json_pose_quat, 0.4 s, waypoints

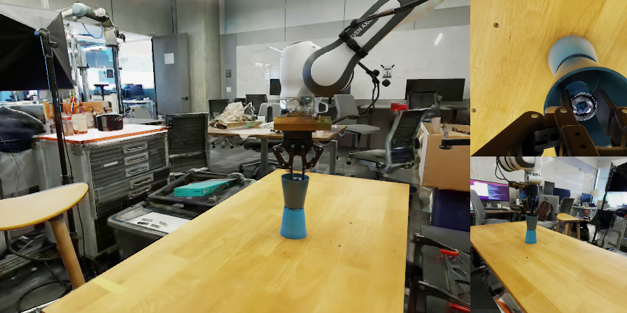R 516 41 169, -2 -1 -100, 94 33 -3, 27. Camera 246 815 406, 51 -84 -21, -86 -51 -2
{"arm": {"position": [0.516, 0.041, 0.169], "rotation": [0.007, -0.578, -0.816, 0.011], "gripper": 0.027}}

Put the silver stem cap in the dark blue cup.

{"arm": {"position": [0.522, 0.039, 0.148], "rotation": [0.000, -0.580, -0.815, 0.003], "gripper": 0.000}}
